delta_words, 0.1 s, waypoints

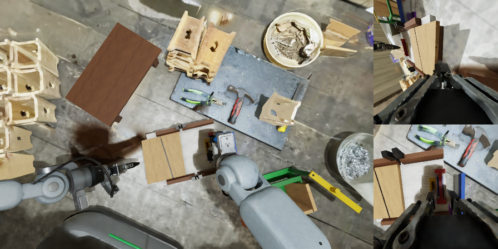R 107 841 -9, -5 98 21, 99 1 16, 26. L -188 867 -70, 69 70 17, -68 71 -16, 0. Camera 1003, 0 100 9, 100 0 0

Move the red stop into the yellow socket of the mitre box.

R right 2 down 2 tipaway 0 open 1 L right 0 tipaway 0
